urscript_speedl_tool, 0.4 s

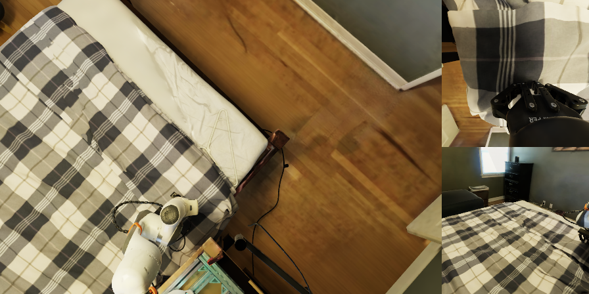R -176 1360 -170, 2 100 2, -71 0 70, 18. Camera 1445, 0 100 7, 100 0 0

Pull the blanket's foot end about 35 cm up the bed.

speedl(in_tool([0.134, 0.000, 0.000, -0.01, -0.01, 0.00]), a=5)
rq_move(254)
